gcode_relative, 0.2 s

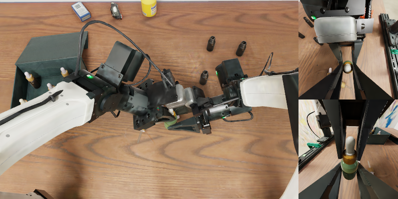R 248 -17 97, -21 95 -25, 98 21 -2, 33. L 249 -12 139, 6 -71 -70, -99 -13 5, 22. Camera 6 -4 711, 44 7 -90, 5 -100 -5

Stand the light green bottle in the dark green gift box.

T1 G91 G1 X-0.8 Y2.0 Z0.0 A0.3 B-0.6 C0.5 S19.0
T2 G91 G1 X-0.8 Y-1.4 Z0.1 A0.1 B-0.5 C-2.3 S9.4
